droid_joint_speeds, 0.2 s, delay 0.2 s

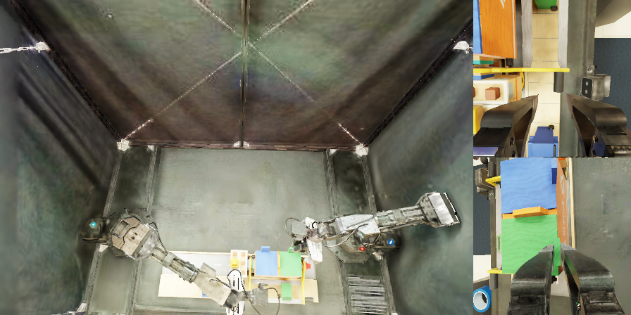R joints 9 -40 50 11 42 9, -76 -194 187, -22 57 -79, 96 0 -27, 6. L joints -29 26 -16 8 67 -32, -230 -4 125, 1 -25 -97, -100 -1 -1, 36. Camera -224 7 1240, 44 1 -90, 3 -100 0

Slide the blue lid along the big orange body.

[-0.09, 0.27, -0.15, 0.11, -0.10, -0.16, 1.00, -0.01, -0.41, 0.29, 0.01, -0.09, -0.03, 0.34]
